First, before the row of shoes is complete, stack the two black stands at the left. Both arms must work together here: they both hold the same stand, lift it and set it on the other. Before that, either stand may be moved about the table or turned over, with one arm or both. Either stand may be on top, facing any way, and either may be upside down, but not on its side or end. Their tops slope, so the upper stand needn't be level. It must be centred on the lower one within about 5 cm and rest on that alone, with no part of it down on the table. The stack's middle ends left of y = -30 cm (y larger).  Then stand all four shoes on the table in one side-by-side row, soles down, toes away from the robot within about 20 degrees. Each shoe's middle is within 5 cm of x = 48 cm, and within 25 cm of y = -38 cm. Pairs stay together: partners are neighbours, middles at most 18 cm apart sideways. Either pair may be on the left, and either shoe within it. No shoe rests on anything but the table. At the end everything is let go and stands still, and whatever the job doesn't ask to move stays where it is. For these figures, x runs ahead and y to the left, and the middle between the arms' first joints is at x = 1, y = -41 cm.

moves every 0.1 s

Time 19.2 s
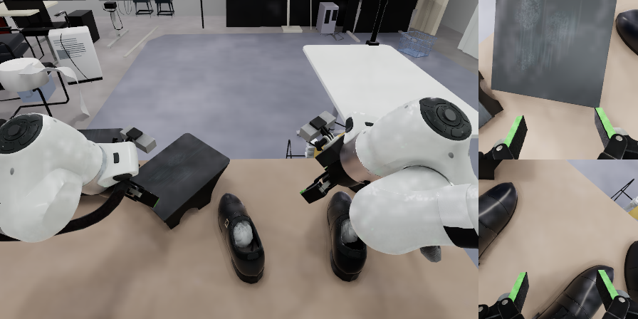C539 R546620374477583552573480565088e605520249 L441630375518585549587510452087e397520249

R492499506496501507460 L502502498500501499460
R483497512493502515460 L504504496500503499460
R478497518491502518460 L505505496500504498460
R479497517491502517460 L504504497501504498460
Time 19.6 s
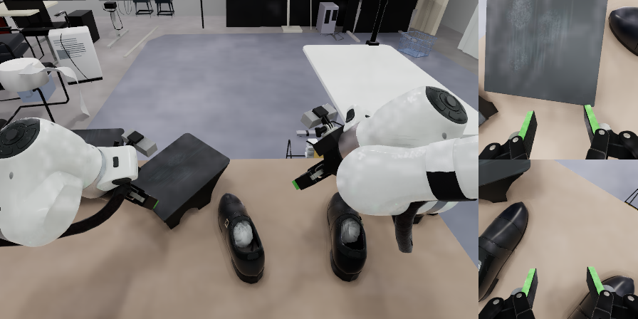C539 R539619379463581545578501563063e608519257 L442631374521585548585508448059e396520250

R479496515491502517466 L504504497501504498468
R479495515492502518475 L504505496500503498478
R480497517492502518485 L504504496500503498488
R479497517492502518493 L504504497500503498500
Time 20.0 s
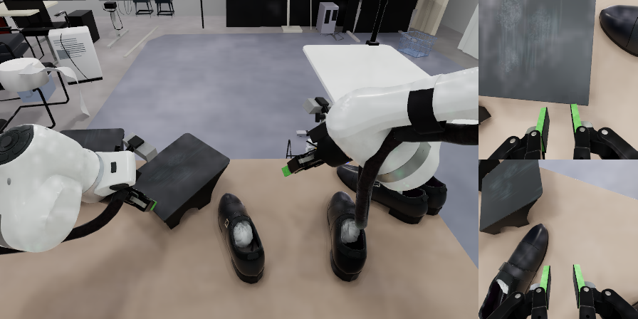C539 R531617385444575536577529557033e607520266 L444633372525585547583506444032e394520252

R479496517492502518500 L504504496501504498500
R479495517492502517500 L504504496501504498500
R480496516492502517500 L504504496500503498500
R480497517492502517500 L504504495500503498500
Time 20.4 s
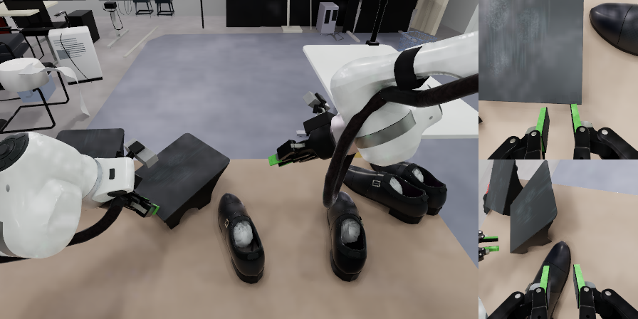C539 R522615391428563530568555549033e599521273 L446635371530584546580504440032e391521254

R480497517493502518500 L504503496501504498500
R480496517493503517500 L504504495501504498500
R481495518492503517500 L504504495500503498500
R481495517492503517500 L504503496500503498500
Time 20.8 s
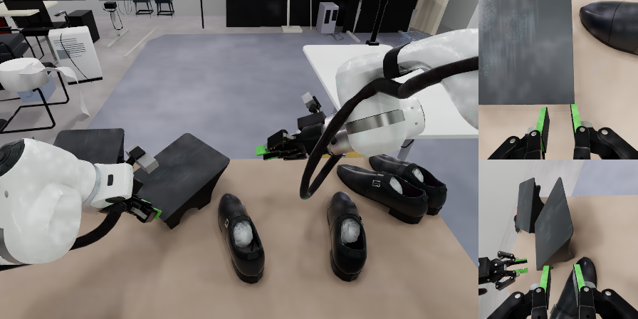C539 R514614397415546526553576538033e589524280 L448637369534583544577503436032e388521256

R481496518492503518500 L504503496500504498500
R481497517492503517500 L504504496500504498500
R482496515493502516500 L504503496501503498500
R485496513494502513500 L503502497501502498500
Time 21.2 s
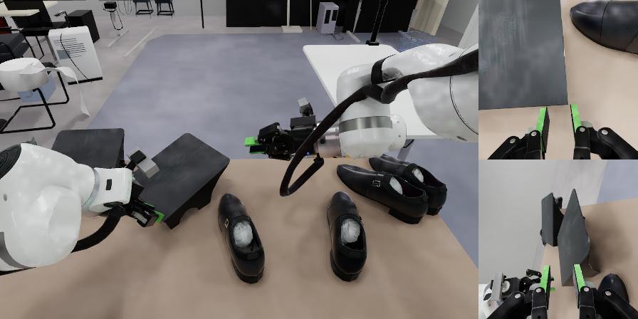C539 R506612403407528525534590526033e581529287 L449639367538582543574501433032e384522258

R488497510495502511500 L502502497500502498500
R493498506498501506500
R495498506498501505500 L501500499
R495497506497501505500 L502501498500501499500
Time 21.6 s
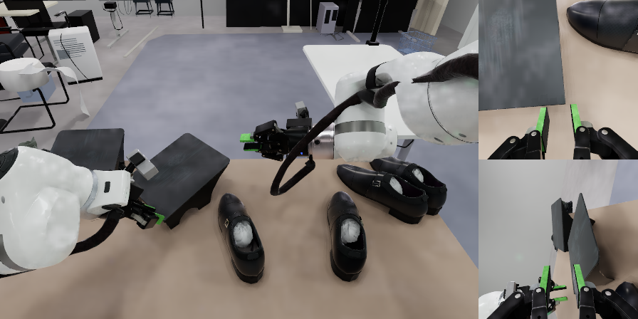C539 R503611406405520526526594521033e578531291 L450639366539582542573500431032e382522259

R494499506498501506500 L502501498
R494500506498501505500 L501501499501502499500
R494498506498501505500 L501501499
R494497506498501505500 L502501498
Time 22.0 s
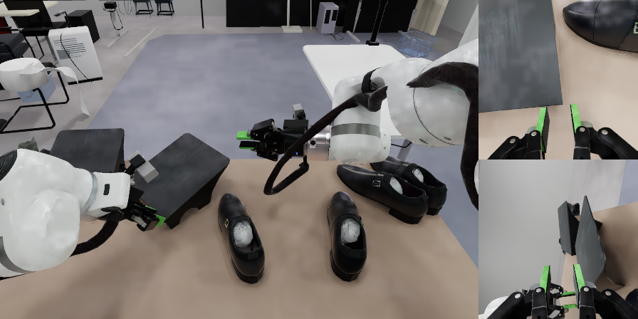C539 R500611408405514527519597517033e576533293 L450640366541581542571500430032e381523261

R496499504498500504500 L501500498
R499501502
R500499502
hold
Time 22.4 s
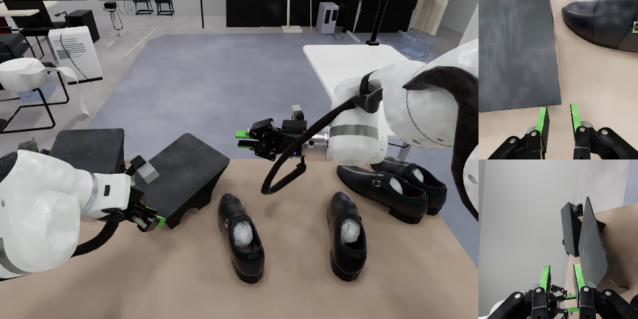C539 R500611409404512526516597516033e576534294 L451640366541581542571500430032e381523261

hold
hold
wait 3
R499514500 L500508501
R498527500 L501517501
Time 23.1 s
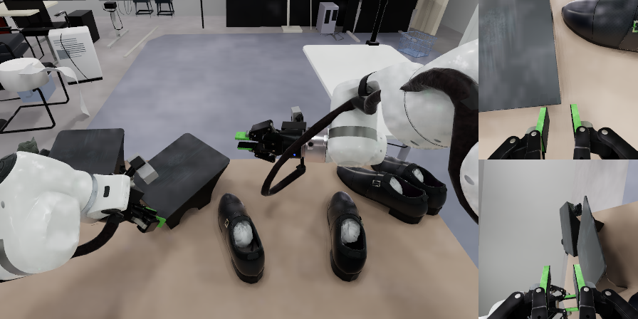C539 R500614408404512526517597516033e575535295 L451642365541581542571500430032e380523262

R497535501 L502521502
R497532502 L503519504
R496526503 L503515506
R494523502 L503514506
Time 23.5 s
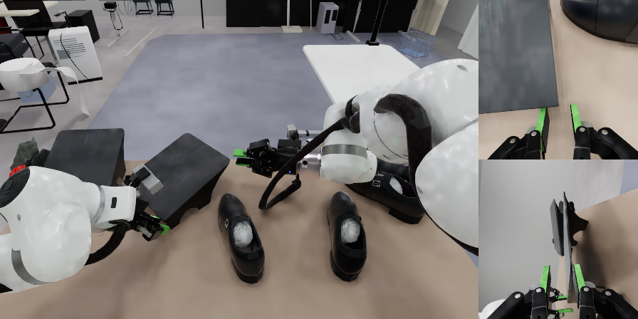C539 R498628409404512526517597516033e570541301 L452649366541581542571500430032e380525272

R495513502 L503508505
R491505503 L503507505
R488501504 L503506506
R488504504 L503506505
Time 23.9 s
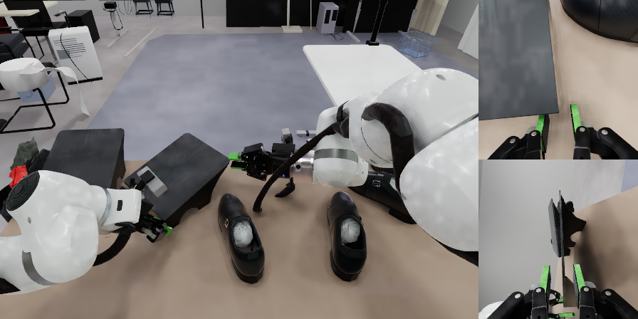C539 R494631410404512526516597516033e568544303 L453652368541581542571500430032e381527277

R490504504 L502504504
R492501504 L501503504
R492500503 L502502503
R492501502 L502502503
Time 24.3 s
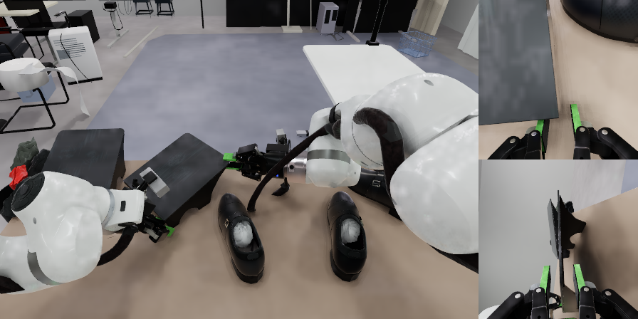C539 R491632411404512526516597516033e566546304 L454653368541581542571500430032e382527279

R493501502 L501502503
R496500502 L502501502
R496501502 L502501503
R495500502 L501503503
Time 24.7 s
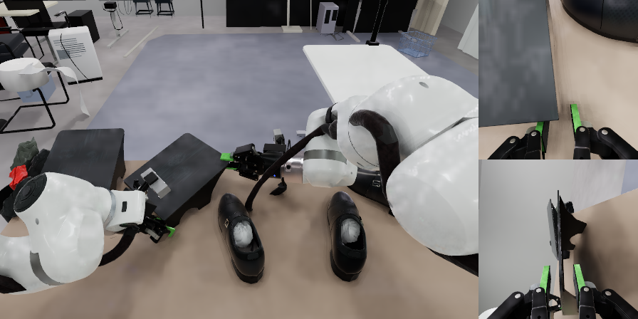C539 R489632411404512526516597516033e566547304 L454654369541581542571500430032e382528280

R495500502500501500468 L501502503500501499467
R498500501500501500468 L501500502500501499467
R500500500500500500471 L500499502500500500470
R500500500500500500480 L500500501500500501480
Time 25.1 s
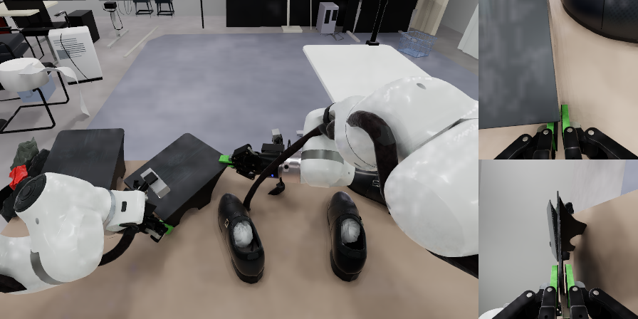C539 R488632412404512527516597516008e565547304 L454654369542581542571499430006e381528281

R500500500500500500489 L501500501500500501490
hold
hold
hold
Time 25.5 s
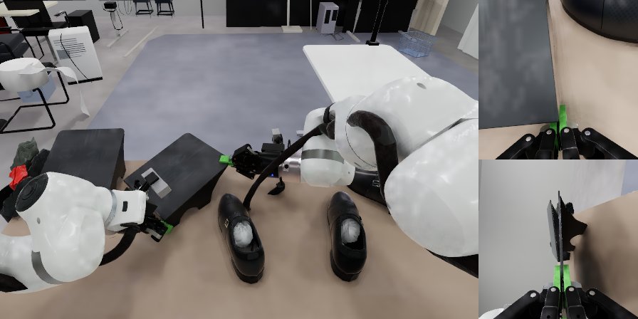C539 R488632412404512527516597516005e565547304 L454654369541581542571500430003e382528281

hold
hold
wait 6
R500484499501500501496 L500483500
R501468498 L500467500501500501496
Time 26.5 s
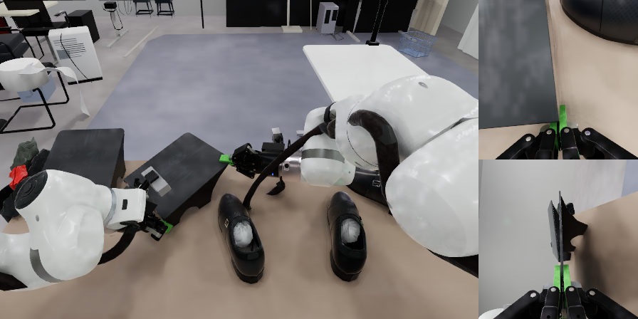C539 R488629412404511527516597516005e566546303 L454651369541581541571500430003e382527278

R501455498502500501496 L499456502
R501456497 L500457500502500501496
R500459497501499502496 L499456499e504490451
R500458498 L499454499502500502496e502493450
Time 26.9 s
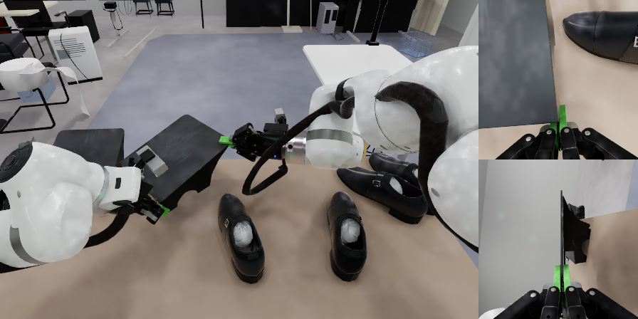C539 R488612412404510527515597518005e571539298 L455636370540581543571502430003e384522262

R501473499 L499467499e501496466
R500490499 L499484499e500499483
R500503500
L501498502
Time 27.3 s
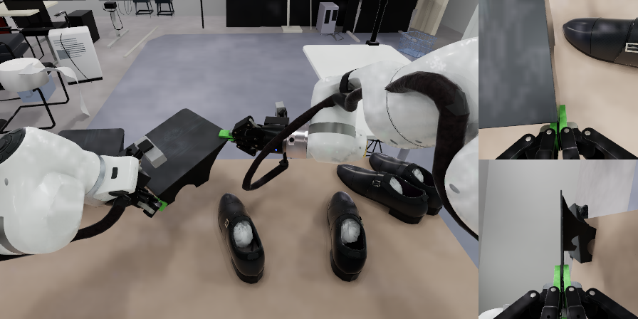C539 R488609411404510527515597518005e573537296 L454632369539582542571503430003e385521255

R501495501 L501495503
R500496500 L500496502
R500499499 L500497501
L500498500
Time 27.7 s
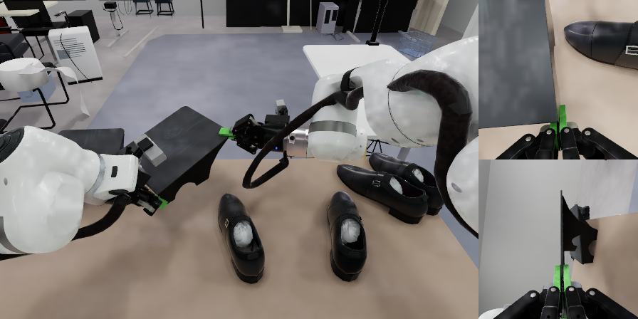C539 R489608411404509527514597519005e573536296 L454631369539581543571503430003e385522255

hold
hold
hold
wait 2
R488500501501501501496 L486500504501501500496
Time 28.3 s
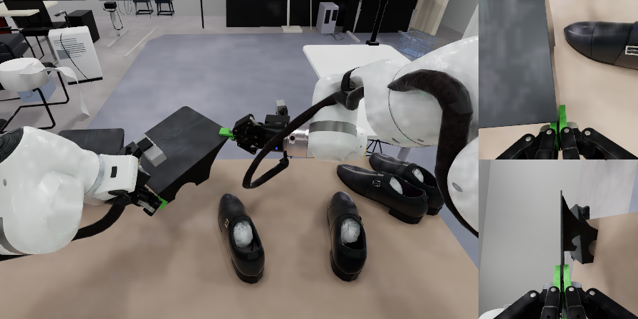C539 R488607411404509527514597519005e573537296 L454630369539581544571504429003e384522255

R476499503502502501496 L473501508502502500496
R468500504503502500496 L465503509502502500496
R469500504503502500496 L469503508502502500496
R472500505503503501496 L472503509503503500496
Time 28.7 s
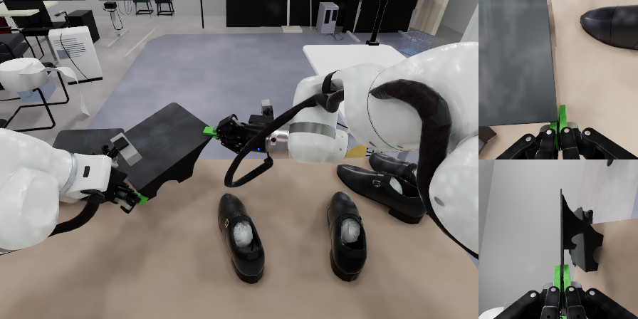C539 R477607412405507530514597522005e569539297 L440631373540579546569507428004e376523254

R471500504503503501496 L471503508503503500496
R469499504503503500496 L470503508502503500496
R470499505503502500496 L471502508502503500496
R471499505503502500496 L471502509502503500496
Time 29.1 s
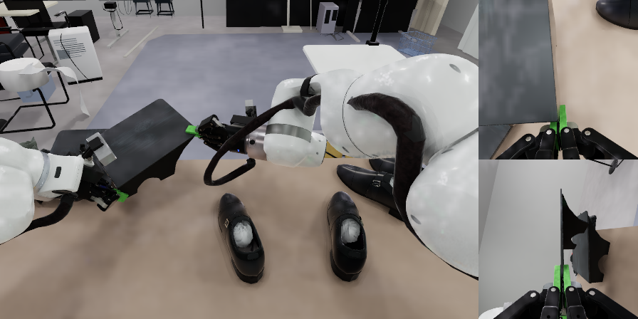C539 R465607414406505534514596525005e564543297 L427632377541578548566510426004e368526253

R470500505503502501496 L471503508502503500496
R470500505502503501496 L471503508502503500496
R470500505502503500496 L471503509502503500496
R471499505503503500496 L472503509502503500496
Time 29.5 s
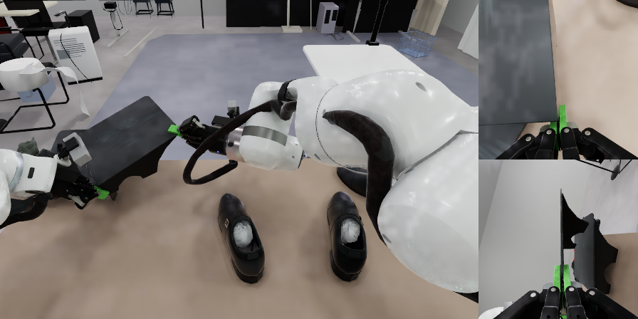C539 R453607415407503537515595528005e558548298 L413633380542576549564514424004e361529252

R471499505503503500496 L472502509502503500496
R470500505503503501496 L472503509502503500496
R469500506503503501496 L471503509502503500496
R470500506503503501496 L472503509502503500496
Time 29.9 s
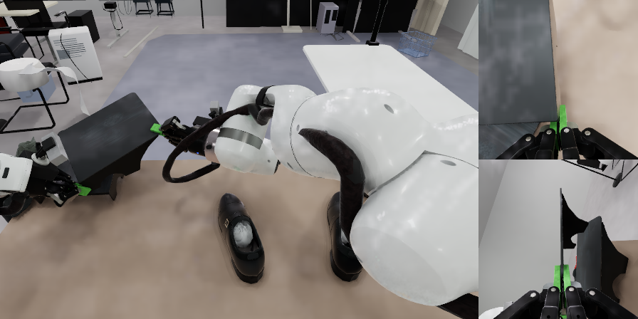C539 R441607416409501541515594531005e552555300 L399634384543574551561517423004e355533251

R470499505503503500496 L473503509502504500496
R470499506503503500496 L473503509502504500496
R470500506503503500496 L472503509502503500496
R470500506503502501496 L472503509502503500496
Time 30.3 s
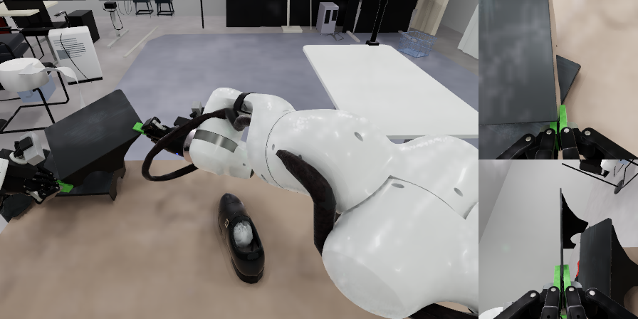C539 R429607417410499544515593535005e547563301 L386635388544573552558521421004e349537251

R473500505503502500496 L476503509502503500496
R482499504 L486502506
R485501503501502500496 L490504504500502500496
R487503502501502501496 L491505504500502500496
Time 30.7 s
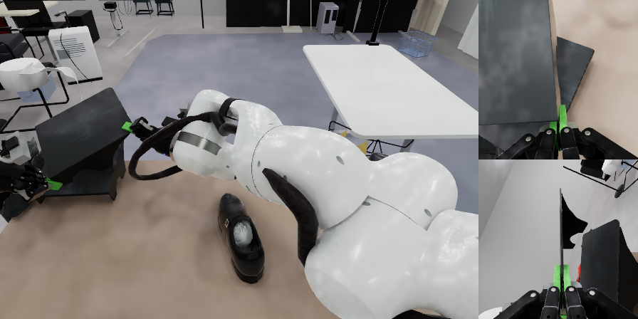C539 R422607419411498546516592536005e544571303 L378636390545572553556523421004e346540251

R486503502e499519509 L490506504500503500496
R490505501e502514509 L496508502
R496505502 L501508501
R497507501 L503510500
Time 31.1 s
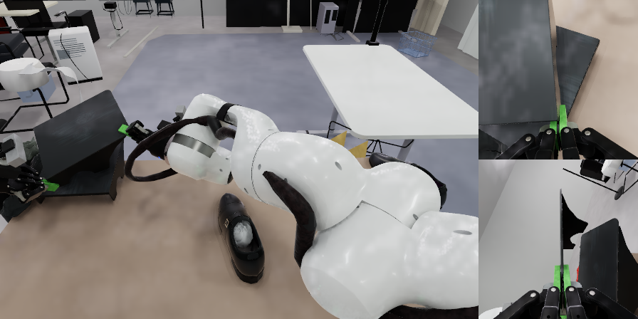C539 R419610419412497547516592536005e544577306 L375638391546572552555523420003e343542253

R497506499 L503510499
R498505499 L503509499
R498506499 L504510499
R498505499 L504509499
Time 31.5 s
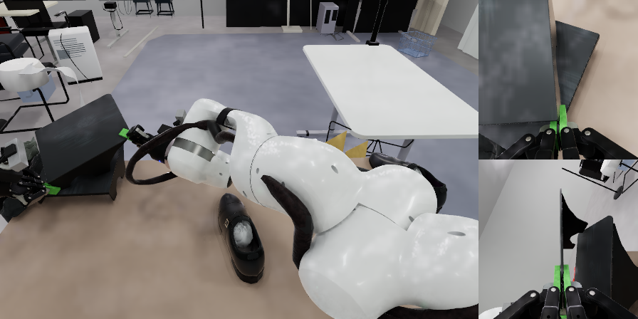C539 R419613419412497547516592536005e543578306 L375641391546572552555523420004e342543254

R498502500e504503506 L504506499
Re504502505 L504503499
L504503499
L504503498
